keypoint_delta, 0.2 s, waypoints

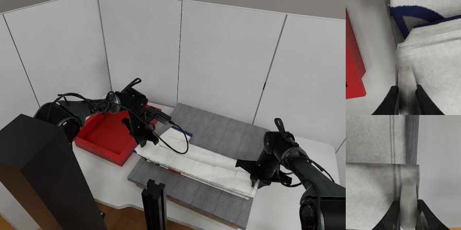R 274 723 440, -1 100 6, 91 3 -41, 12. L -118 729 618, 0 100 6, 78 4 -62, 12. Camera 899, 0 69 73, 100 0 0

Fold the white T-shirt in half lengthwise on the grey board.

R492537494506501465485498474 L494531492482498484500500470
